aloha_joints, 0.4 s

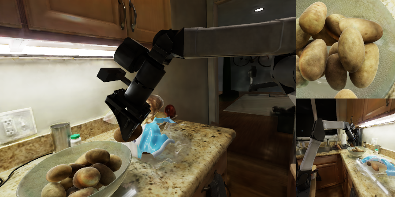R joints 13 117 121 -54 1 1, 489 111 185, 63 12 -77, 21 -98 1, 43. Camera 240 405 343, 52 -84 -17, -86 -51 -9
[0.227, 2.044, 2.116, -0.950, 0.017, 0.013, 0.58]

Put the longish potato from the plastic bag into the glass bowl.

[0.278, 2.112, 2.252, -1.009, 0.049, 0.050, 0.00]
